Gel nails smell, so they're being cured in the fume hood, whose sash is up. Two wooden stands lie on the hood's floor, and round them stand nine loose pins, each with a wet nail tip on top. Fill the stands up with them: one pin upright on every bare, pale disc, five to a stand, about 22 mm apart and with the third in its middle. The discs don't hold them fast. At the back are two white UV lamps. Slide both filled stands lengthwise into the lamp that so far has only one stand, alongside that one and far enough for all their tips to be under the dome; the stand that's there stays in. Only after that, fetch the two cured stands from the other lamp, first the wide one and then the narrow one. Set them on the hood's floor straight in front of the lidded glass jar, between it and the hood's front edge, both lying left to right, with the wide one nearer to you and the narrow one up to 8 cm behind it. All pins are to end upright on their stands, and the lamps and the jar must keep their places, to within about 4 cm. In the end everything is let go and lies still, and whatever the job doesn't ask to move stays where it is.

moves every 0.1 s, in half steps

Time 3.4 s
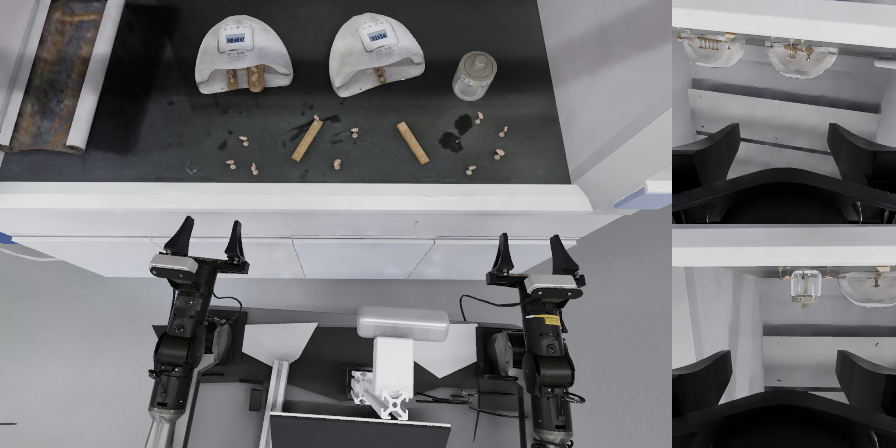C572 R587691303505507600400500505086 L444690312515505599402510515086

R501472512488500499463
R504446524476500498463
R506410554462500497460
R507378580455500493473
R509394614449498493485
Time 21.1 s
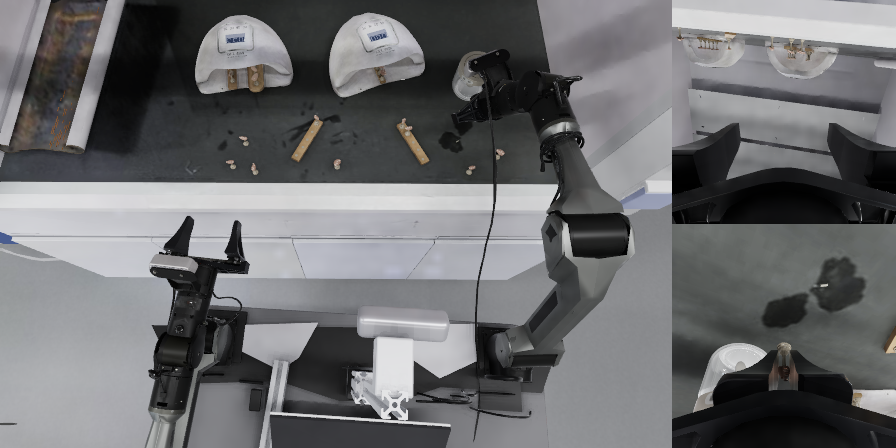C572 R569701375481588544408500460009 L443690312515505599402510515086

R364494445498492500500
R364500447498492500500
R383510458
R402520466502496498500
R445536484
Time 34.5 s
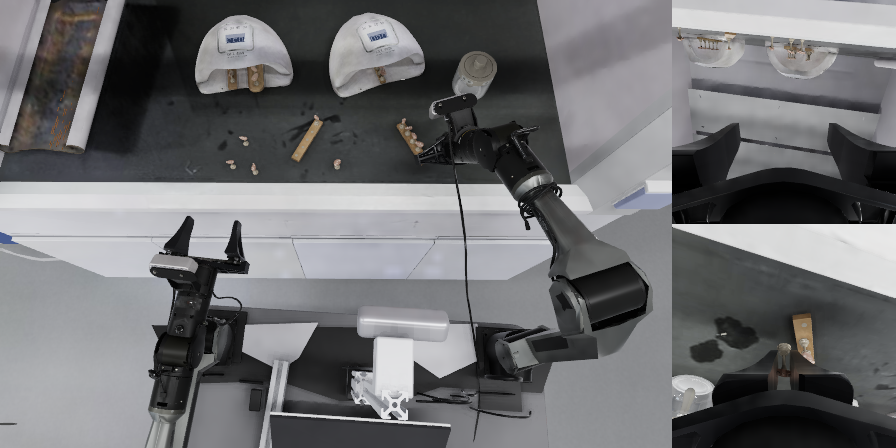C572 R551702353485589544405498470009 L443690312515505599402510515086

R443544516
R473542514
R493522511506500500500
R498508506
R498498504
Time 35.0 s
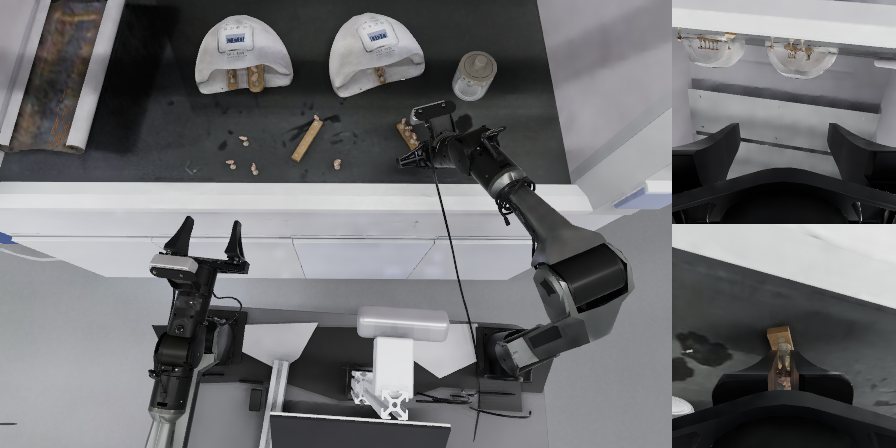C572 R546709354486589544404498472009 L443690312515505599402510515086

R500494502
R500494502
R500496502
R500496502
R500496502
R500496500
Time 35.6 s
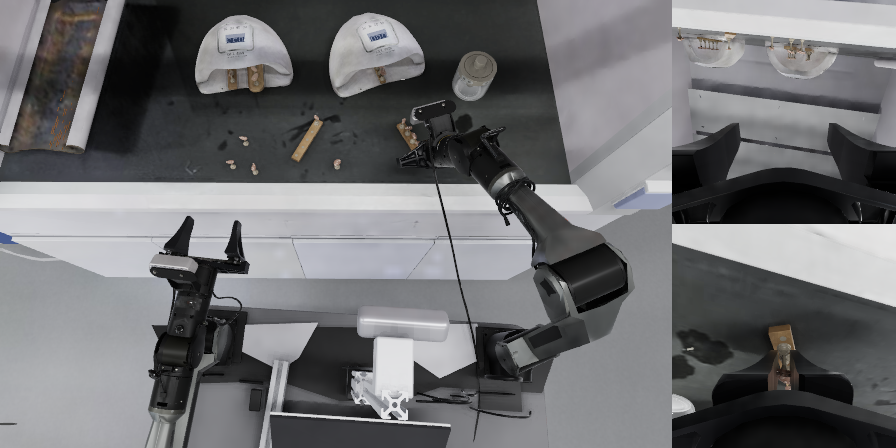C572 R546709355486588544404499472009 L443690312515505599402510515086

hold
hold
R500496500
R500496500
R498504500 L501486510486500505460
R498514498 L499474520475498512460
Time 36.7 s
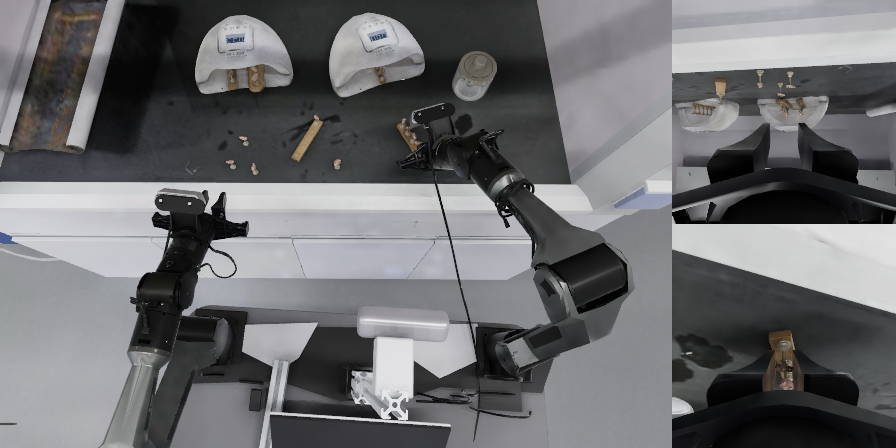C572 R546710354486588545404500471014 L443690326510555583401499513027

R500450500 L506508626437512516500
R525436486500508500500 L506536626441516512500
R550434471502514500500 L506554622442516508500
R593450450502526500500 L504550596456514505500
R626468438502536500500 L505538572468512502500
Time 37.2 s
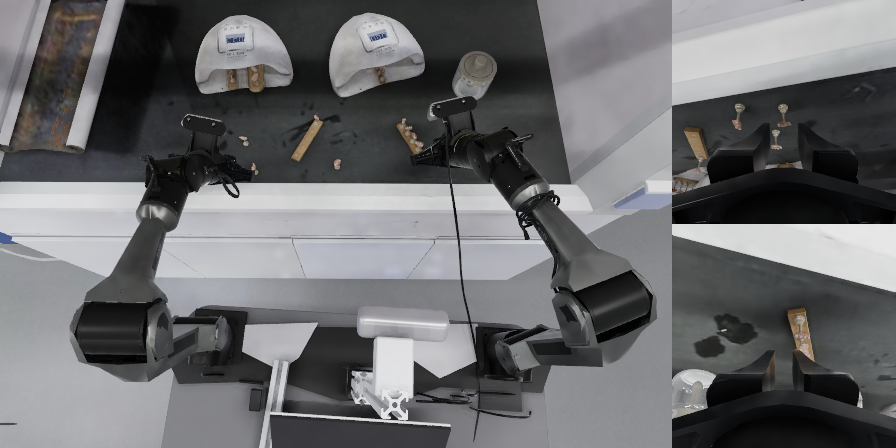C572 R552698351487586549403500476014 L443705348510585551403498523027

R638482433502538500500 L507504540486506499500
R632486435502538500500 L507478520
R601492451500528500500 L507460508504500496500
R572500465498520500500 L506454504506500496500
R539508481496510498500 L508454503506500496500
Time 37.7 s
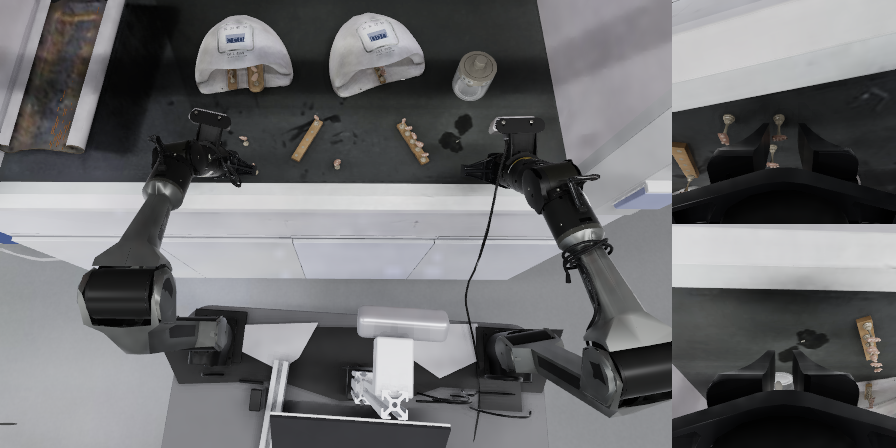C572 R576692340499583555400499499014 L443711352510590543403499525027

R517514491494506498500 L508454503506502496500
R506516496494502498500 L506460502506500496500
R506516498494502498500 L504470502
R506516498494502498500 L502484500
R504516500494502498500 L500494500
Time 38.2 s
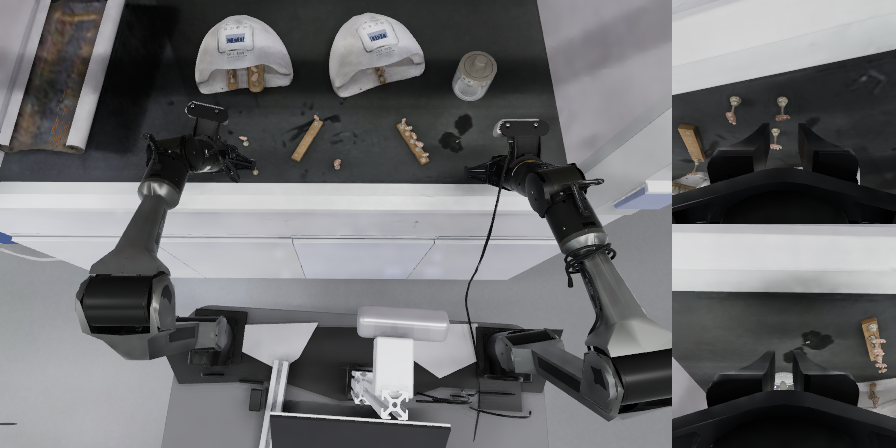C572 R577692339500583556400500500014 L444706353512589545403500526027

R504514500494502500500
R504514500494500500500
R502510500
R500506500
hold
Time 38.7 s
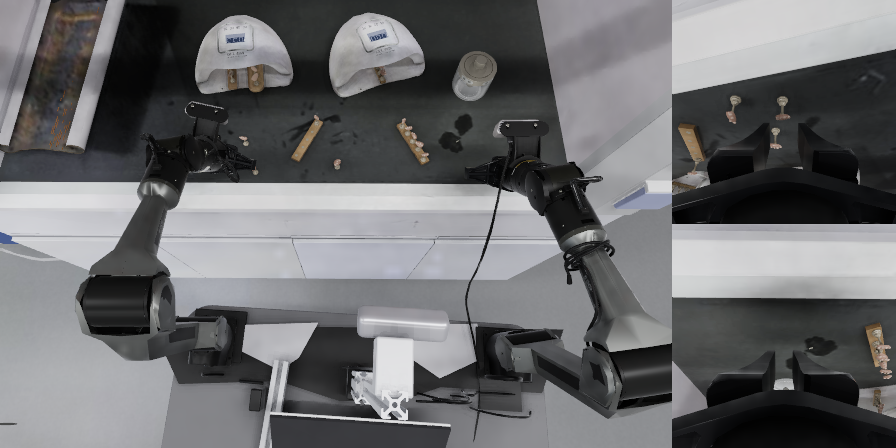C572 R577694338500585553400500501014 L444706353512588545403500525027

hold
hold
hold
L502530502
L502560502
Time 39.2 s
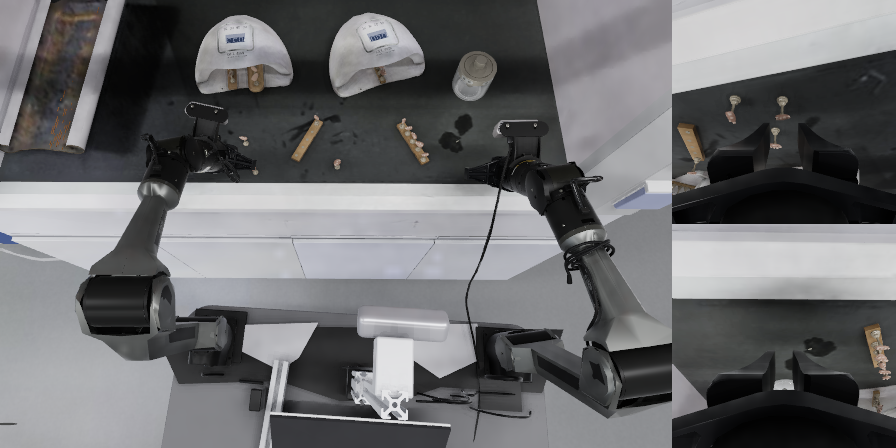C572 R577694338500585553400500500014 L444707353512588546403500525027

L502556502
L502542500
L504520500
L502512500
L504512498
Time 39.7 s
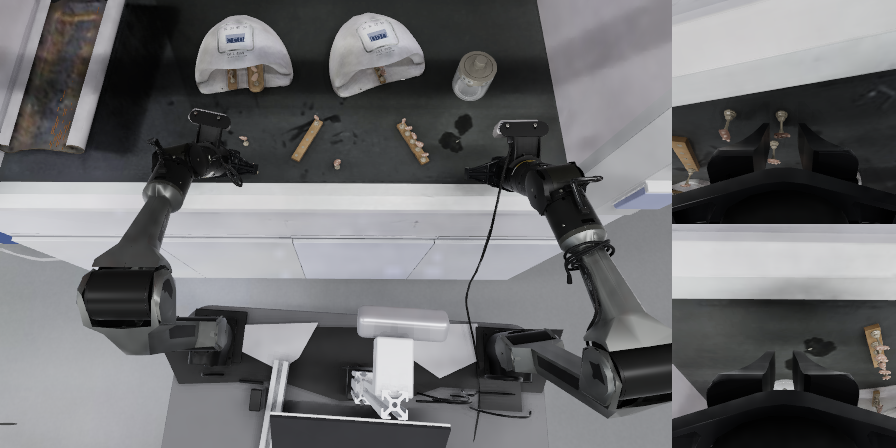C572 R577694338500585553400500500014 L444711353512588546403500524027

L504512498
L504510498498504502479
L502510498498504502479
L502504498498502502492
L502500498
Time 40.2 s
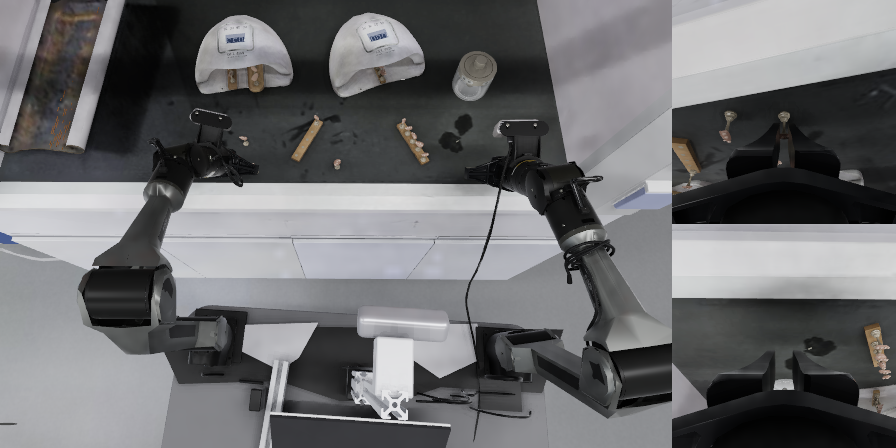C572 R577694338500585553400500500014 L444712353512588546403500526008

L502466496
L502434496
L539420513500506500500
L574422529502512500500
L611448545502518500500
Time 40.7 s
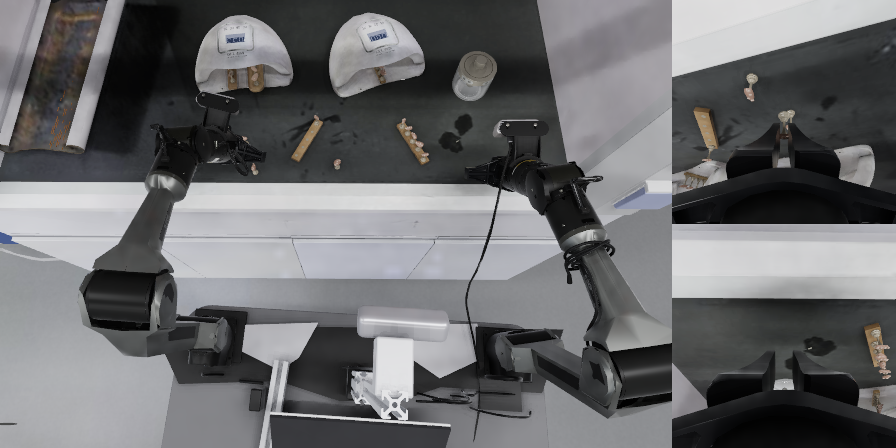C572 R577694338500585553400500500014 L452701357515588546405500530008

L632474555500522500500
L642490561498522500500
L644492563500522502500
L630504558500520502500
L616514553502518502500
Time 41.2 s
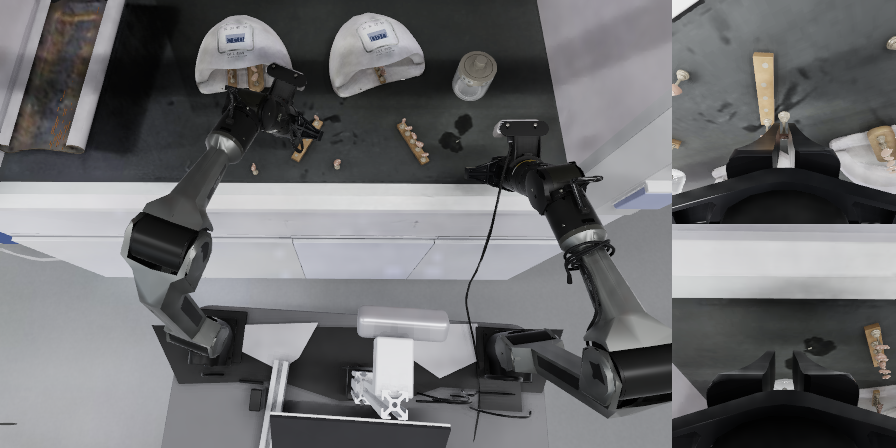C572 R577694338500585553400500500014 L481703369522589541411501546008

L570528533502510500500
L531536518
L507516510506500500500
L499494508508498499500
L498486502
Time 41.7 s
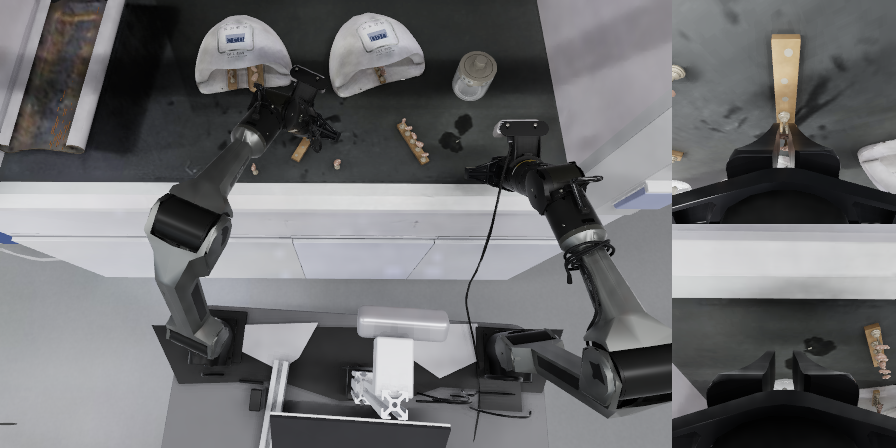C572 R577694338500585553400500500014 L488710373523589540413501549008

L496488498
L496488498
L496488498
L496488498
L498488498
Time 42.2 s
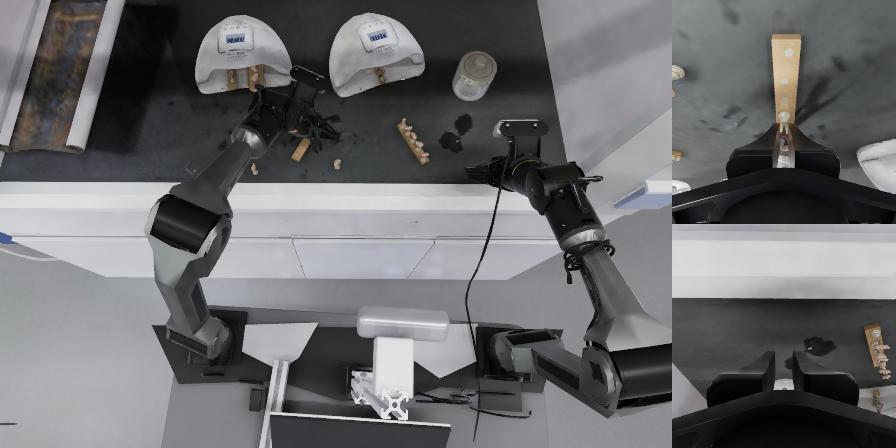C572 R577694338500585553400500500014 L488710373523588541412500548008

L498488498
L500490500
L500490500
L500492500
L500494500
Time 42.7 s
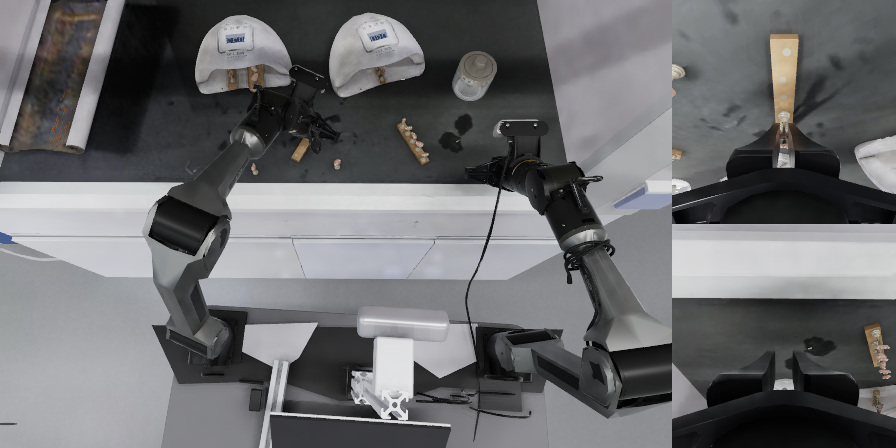C572 R577694338500585553400500500014 L487709372522588542412499548008

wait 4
L502504506
L503508508
L503508508
L503508508
L503506508500500498506
L503504508500500498506
L502478506
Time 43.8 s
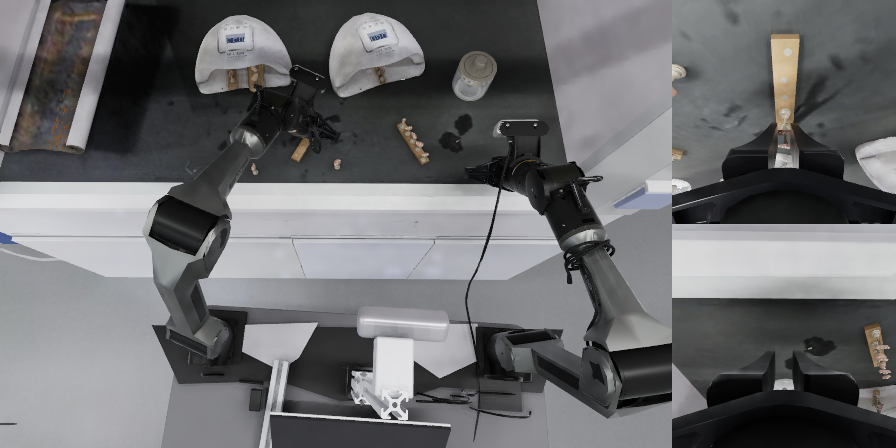C572 R577694338500585553400500500014 L488709372522588541412500548012

L500452504
L518456471500498500505
L536470436500496500505
L558496404500494498509
L567518387498492500507
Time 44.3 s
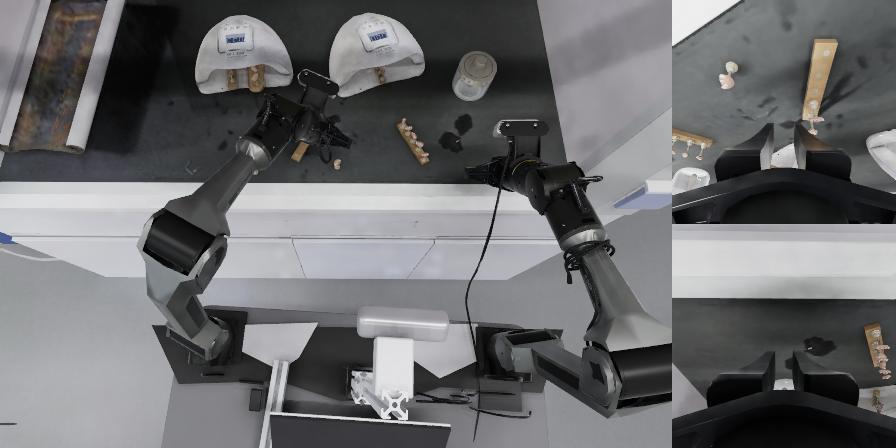C572 R577694338500585553400500500014 L495703362522588541412500547021

L554522410500492500506
L540518437500494500500
L518510471
L503508490
L498506500
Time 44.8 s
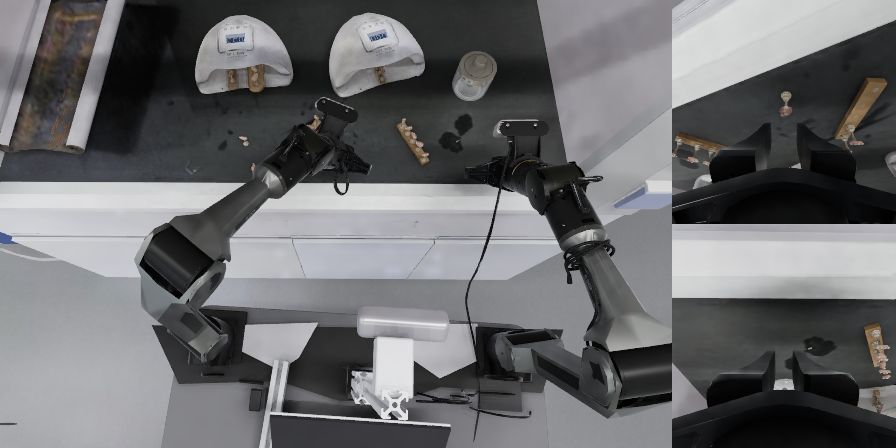C572 R577694338500585553400500500014 L501704351521588542410501544025

L496506502
L496506502
L496506502
L498506502
L498506500
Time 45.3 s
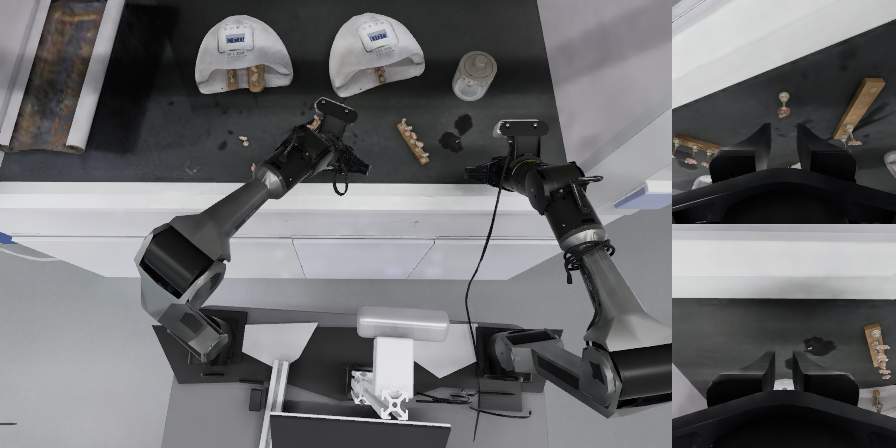C572 R577694338500585553400500500014 L501705352521588542410500544025

hold
hold
hold
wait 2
L502534500
L504566500
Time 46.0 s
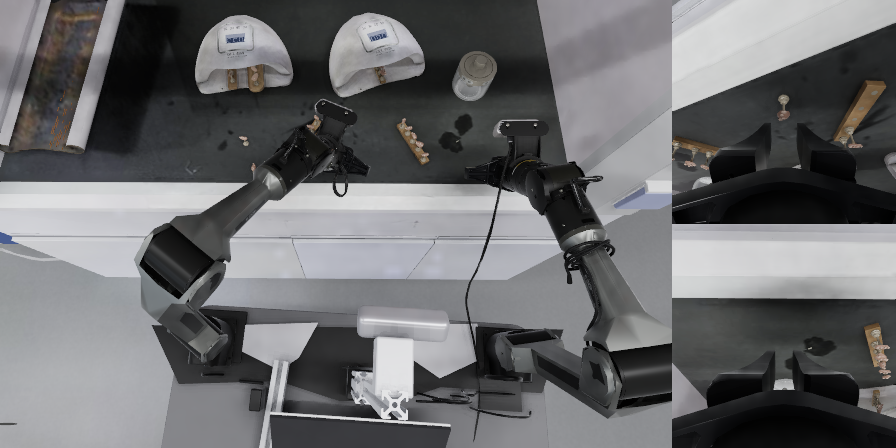C572 R577694338500585553400500500014 L501707352521588543410500544025

L504560502
L502538502
L502512502
L500502502
hold
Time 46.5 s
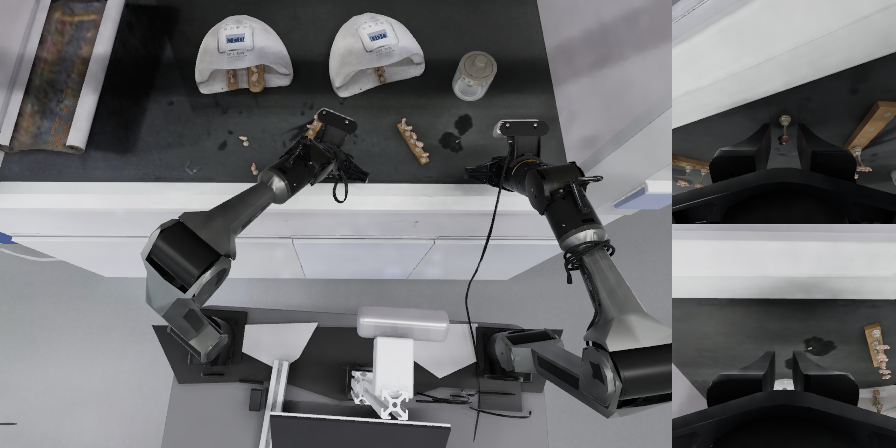C572 R577694338500585553400500500014 L501713352521588543410500544025

hold
L500502500500500500481
L500502500500500500481
L500496500500500500492
L500494500
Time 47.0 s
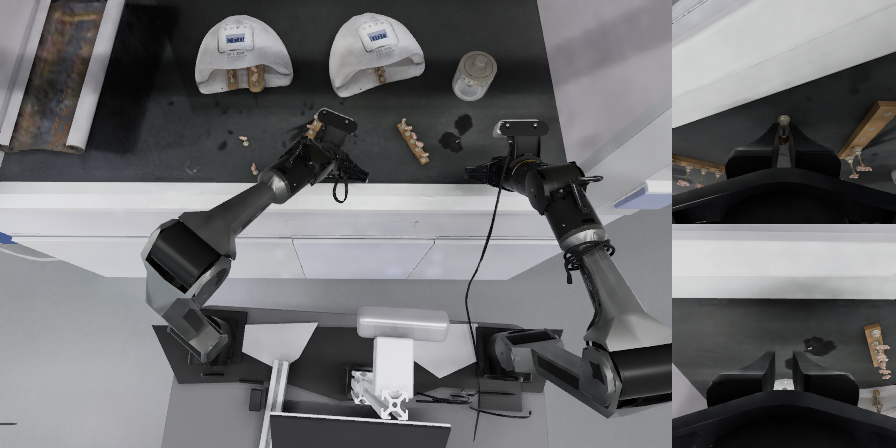C572 R577694338500585553400500500014 L501713352521588543410500544008

L498458500
L496424500
L464418530500504500500
L432428561
L407466584502508500500
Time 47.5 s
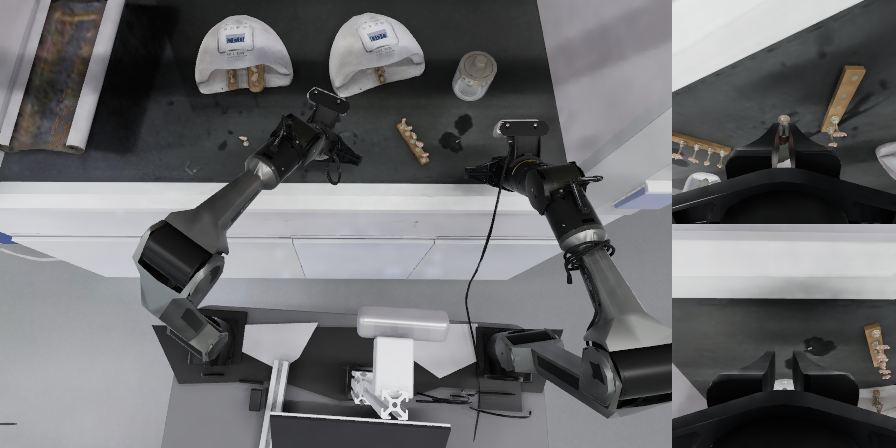C572 R577694338500585553400500500014 L497703356521588542411500545008

L402496591500510500500
L438530560500508500500
L472550532
L501532510
L506516504
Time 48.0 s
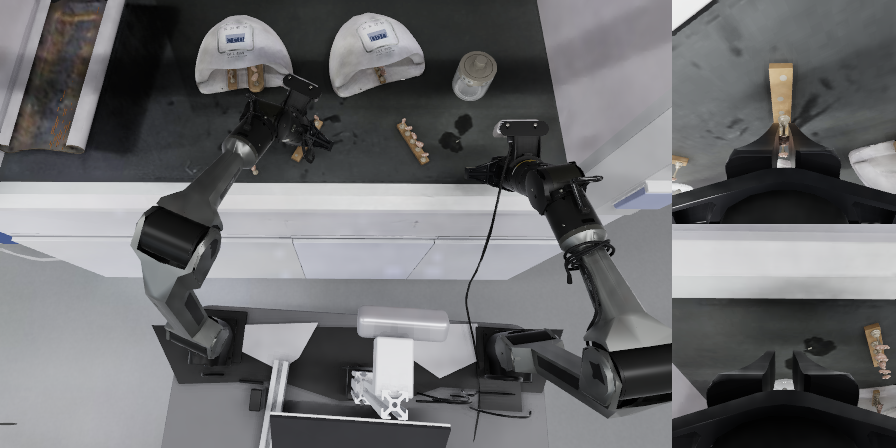C572 R577694338500585553400500500014 L484709368521589541413498549008

L504500502
L504494500
L504494500
L504494500
L502494500
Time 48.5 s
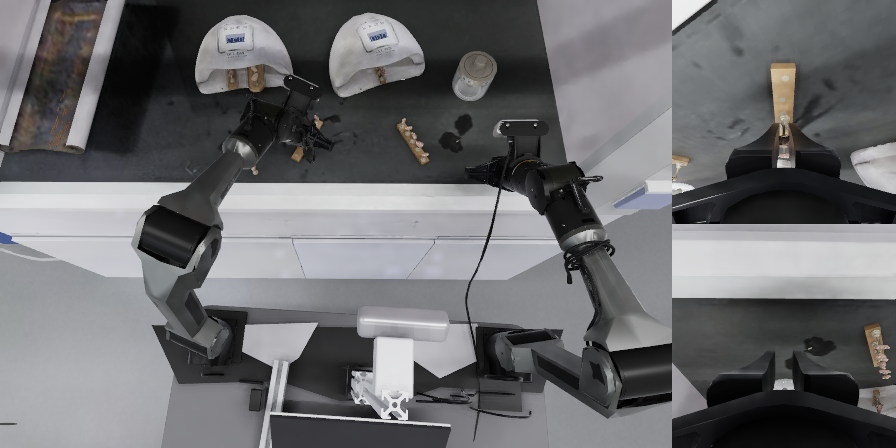C572 R577694338500585553400500500014 L485709368522588541413499549008

L500496500
L500496500
L500496500
L500496500
L500496500
L500496500
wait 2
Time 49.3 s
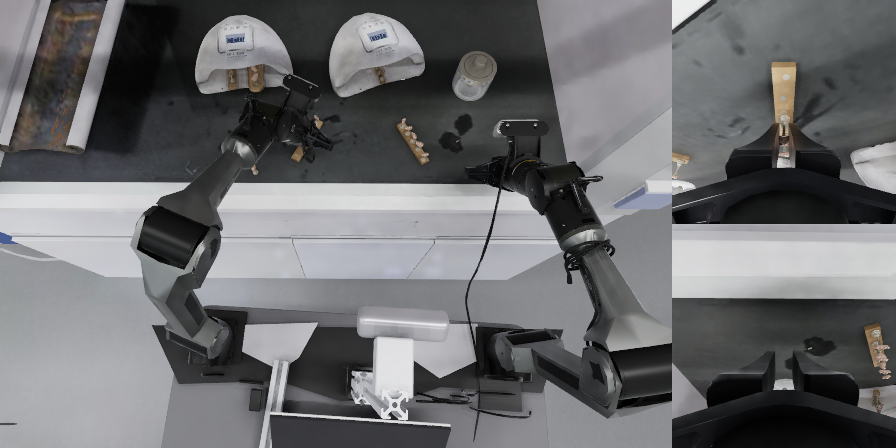C572 R577694338500585553400500500014 L485709368523588542413500549008

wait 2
L500508500
L500516500
L500516500
L500512502
L500506502498500500506
L500504500498500500506
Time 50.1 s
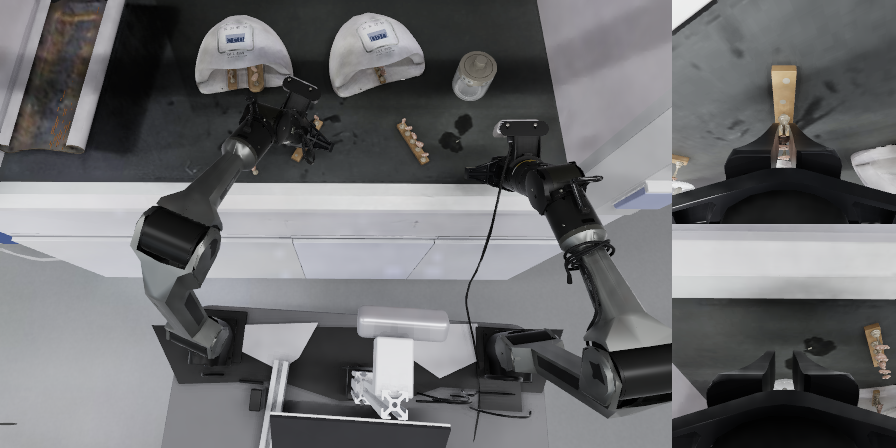C572 R577694338500585553400500500014 L485710368523588542412500548011

L500478500
L500454500
L470448498
L440454498
L396482497498498502508
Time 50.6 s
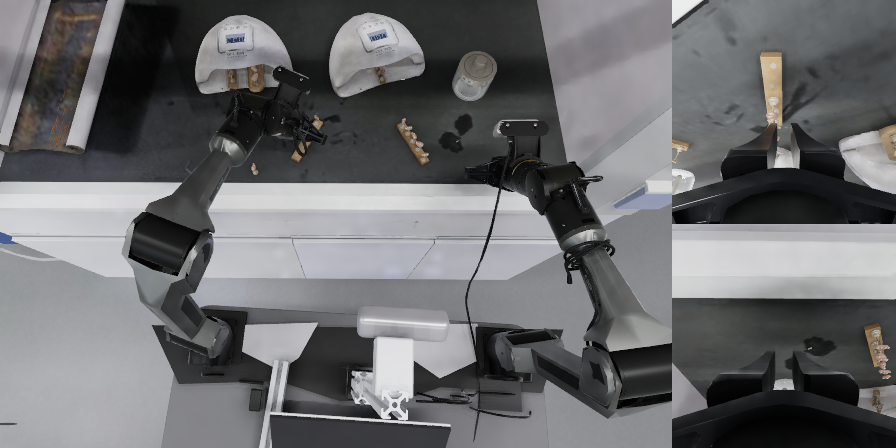C572 R577694338500585553400500500014 L481703368524587542412500548013

L369506495498498504508
L361524491496498504508
L367526493496500502505
L404520496
L438514496
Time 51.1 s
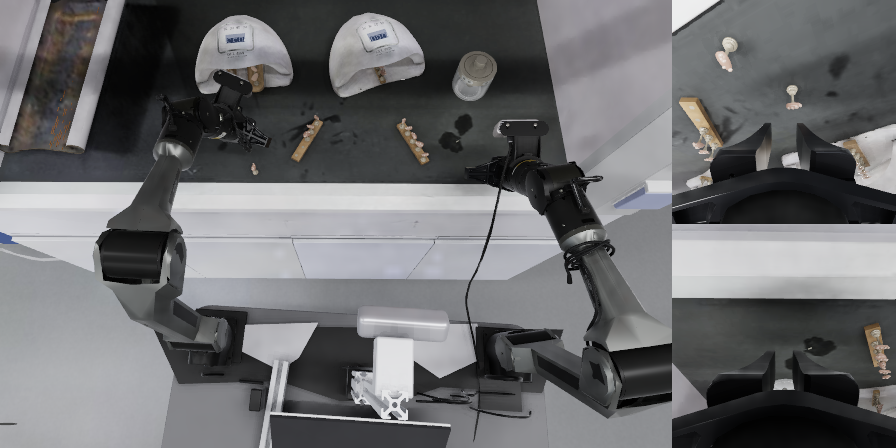C572 R577694338500585553400500500014 L453704367521588543411499546024

L474510496
L494508496
L504508498
L506508498
L506508496
L506508496
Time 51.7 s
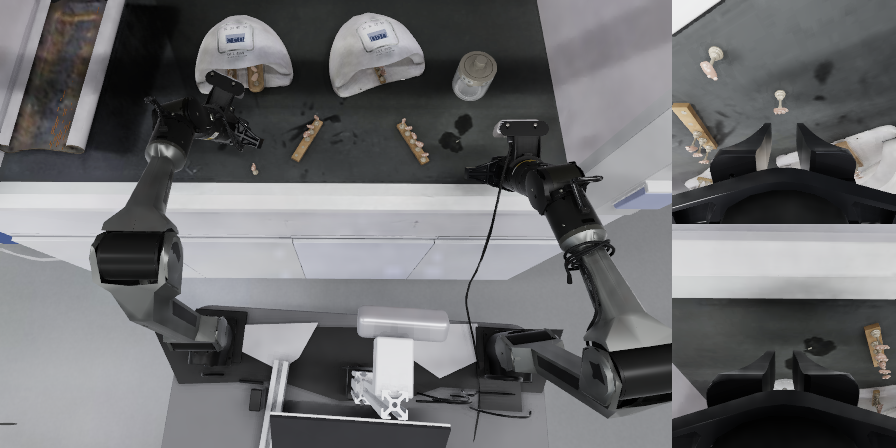C572 R577694338500585553400500500014 L450704367521588543412499547024

L504508498
L502508498
L502508496
L500508496
L500508498
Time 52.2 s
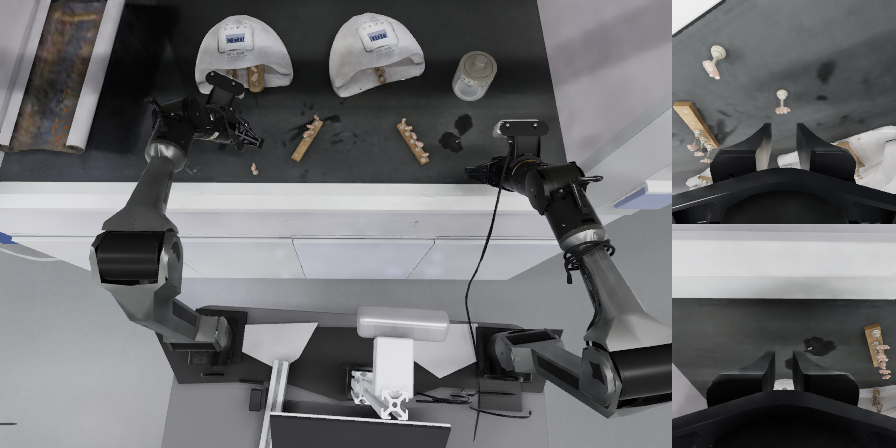C572 R577694338500585553400500500014 L450704367522588543412499547024

L500508498
L500504498
hold
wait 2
L500532500
L500564502
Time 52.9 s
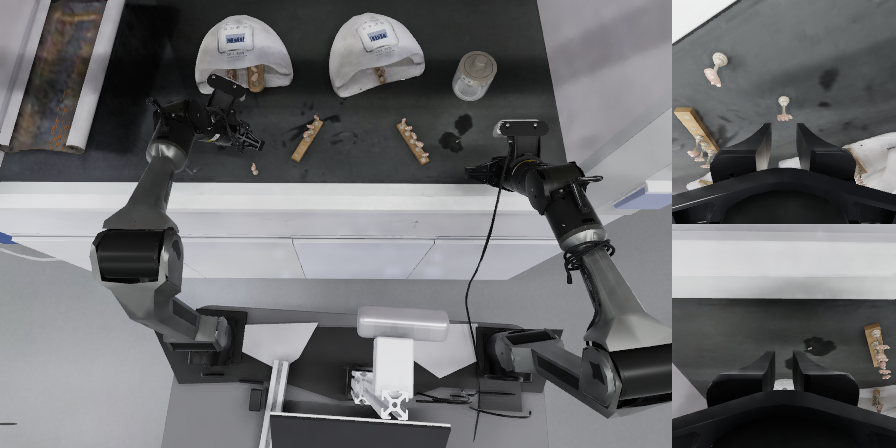C572 R577694338500585553400500500014 L451708366523588541412501547024

L500556504
L501528508
L499502508
L501492508
L500494506
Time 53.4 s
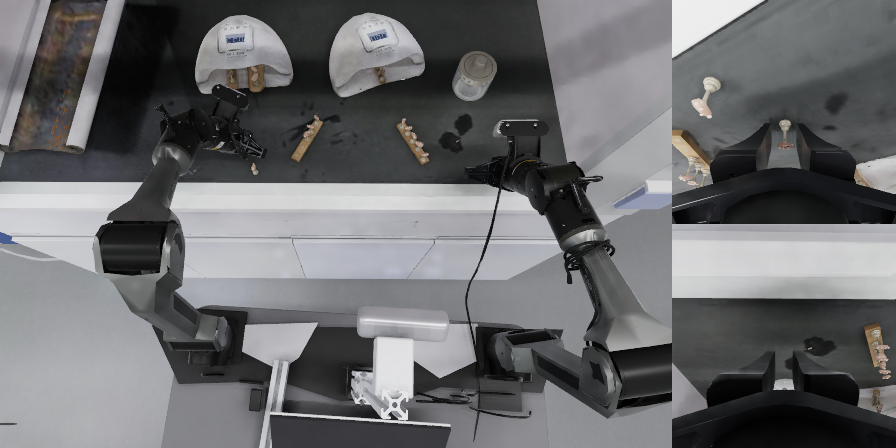C572 R577694338500585553400500500014 L451713366523589540412501547024

L500494506
L498492506504498502482
L500492506504498502482
L500490506504498502492
L500486504
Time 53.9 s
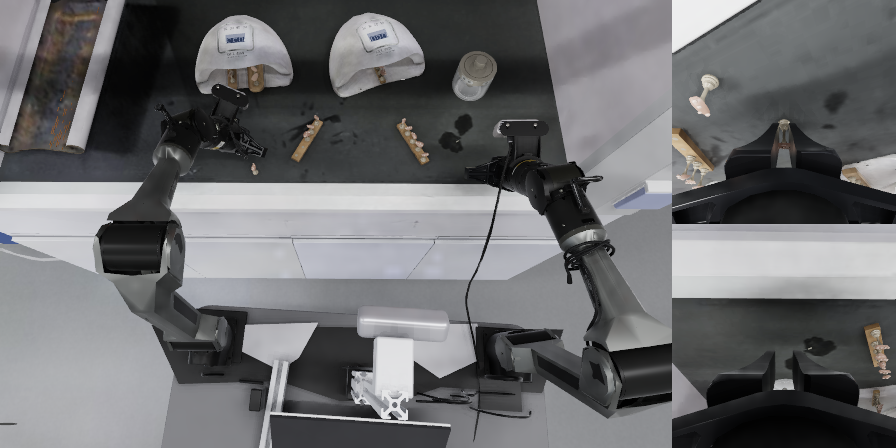C572 R577694338500585553400500500014 L451713366522588541411501546009

L500456502
L502426500
L540416495502502500500
L577426489
L621456482500504498500
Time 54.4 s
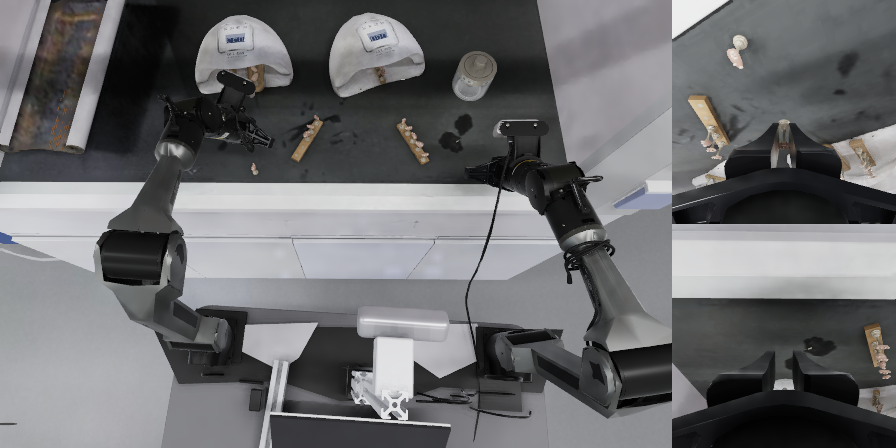C572 R577694338500585553400500500014 L458703366522588542412500547009

L643478479
L637498481
L623510488502500500500
L574532501
L535542510
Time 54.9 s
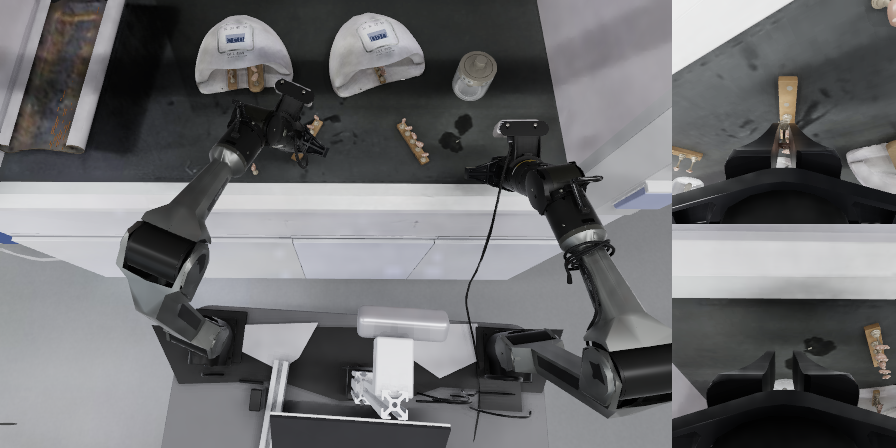C572 R577694338500585553400500500014 L482704361524589539413502549009

L507530514506500502500
L497516510
L497504508
L497498508
L496498506
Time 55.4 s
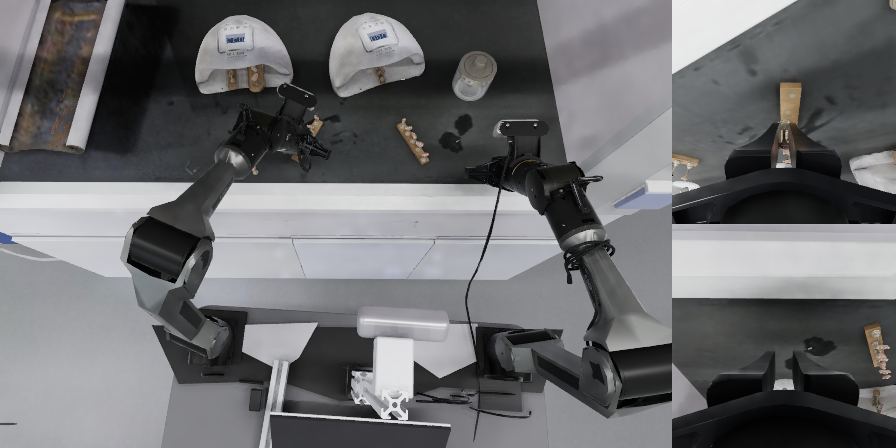C572 R577694338500585553400500500014 L483708362524588540412502548009

L496498506
L496500506
hold
hold
hold
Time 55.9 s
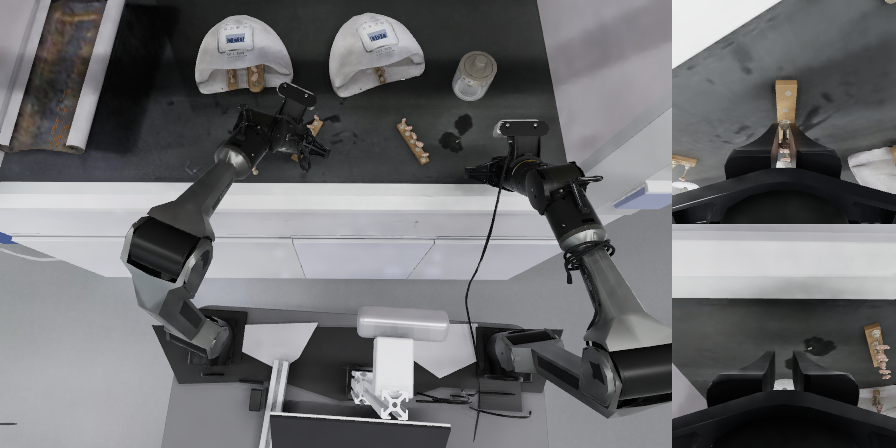C572 R577694338500585553400500500014 L483708363523588542413500549009

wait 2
L500512498
L500522498
L500520498
L500510500
L502500500500500500506
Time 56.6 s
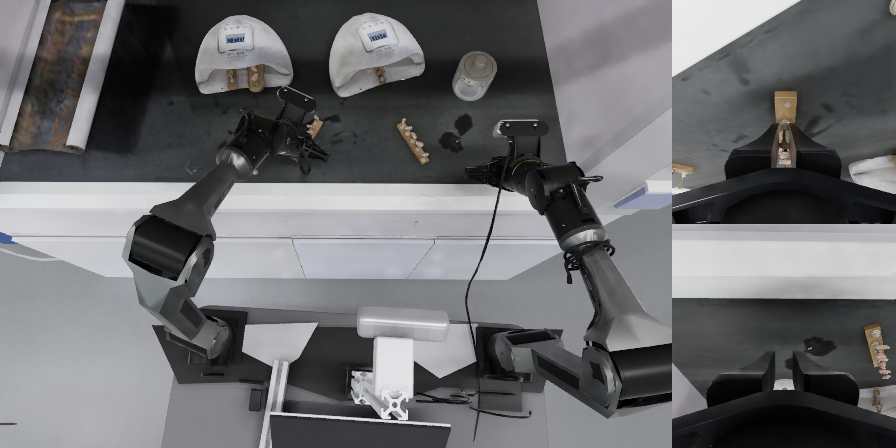C572 R577694338500585553400500500014 L482711363523588541413500548010

L502496500500500500506
L502474500500500500505
L502450500
L485438491
L469434480502498500500
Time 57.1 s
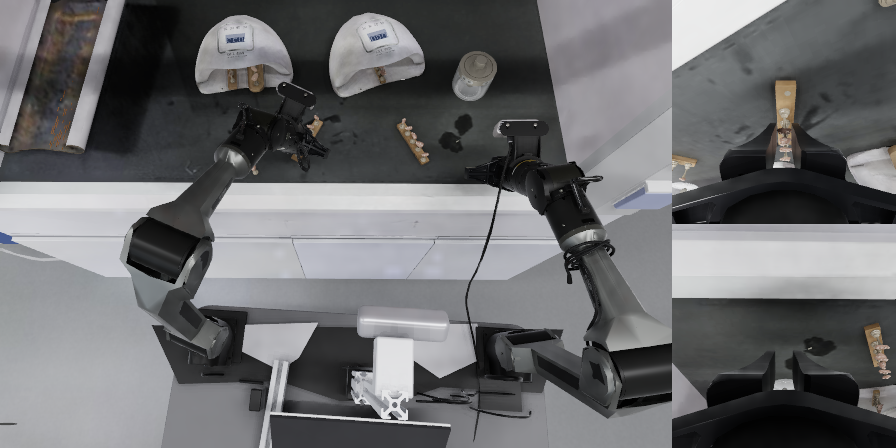C572 R577694338500585553400500500014 L482706362522588541412500548014

L429460463502492500507
L396488449500488500507
L384512440498488500507
L390518443500488500500
L421510459502492498500
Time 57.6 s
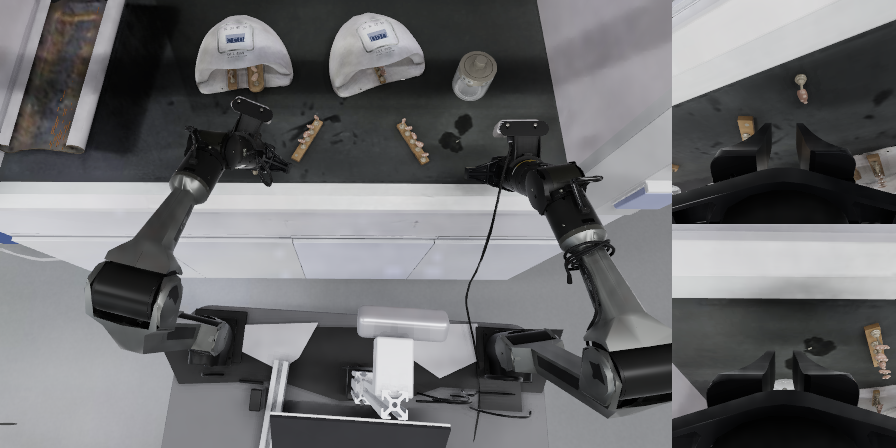C572 R577694338500585553400500500014 L461705352518589543409499541024

L448506471
L475504486
L492502495
hold
hold
